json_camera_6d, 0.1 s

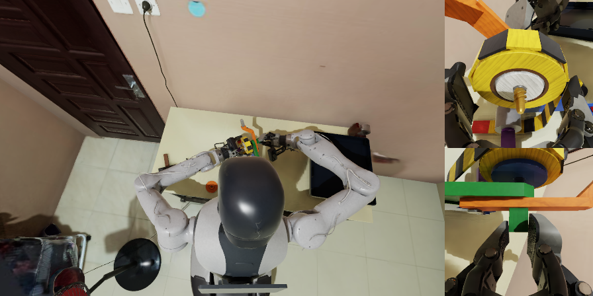R 209 -43 1138, -88 -2 48, -29 -78 -56, 21. L 133 -13 1137, 92 -36 15, 39 90 -21, 100. Camera 1227, -1 -34 -94
{"right": {"position": [0.209, -0.043, 1.138], "rotation": [-0.390, 0.625, -0.676, -0.286, -0.780, -0.556], "gripper": 0.021}, "left": {"position": [0.133, -0.013, 1.137], "rotation": [0.060, -0.256, -0.965, 0.389, 0.896, -0.213], "gripper": 0.100}}

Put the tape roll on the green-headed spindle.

{"right": {"position": [0.212, -0.045, 1.139], "rotation": [-0.397, 0.624, -0.673, -0.284, -0.781, -0.557], "gripper": 0.000}, "left": {"position": [0.133, -0.013, 1.138], "rotation": [0.063, -0.257, -0.964, 0.389, 0.896, -0.213], "gripper": 0.061}}
